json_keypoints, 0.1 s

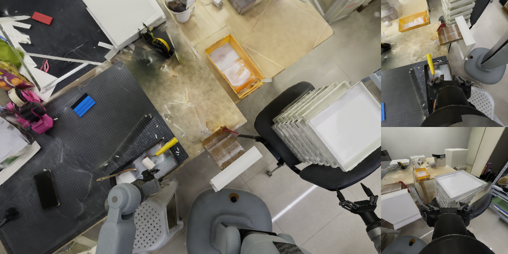R 296 -342 127, 78 22 -59, 26 -96 -1, 102. L 251 428 117, 28 -22 -93, -86 -49 -14, 29. Camera 298 305 1200, 15 2 -99, 11 -99 0
{"right": {"points": [202.4, -368.4, 198.1, 279.7, -283.6, 127.9, 311.7, -401.2, 126.8]}, "left": {"points": [217.3, 455.2, 229.1, 230.2, 416.2, 113.8, 272.3, 440.3, 120.7]}}

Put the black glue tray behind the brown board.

{"left": {"points": [193.9, 472.6, 227.9, 208.0, 432.6, 112.8, 250.2, 459.4, 119.8]}}
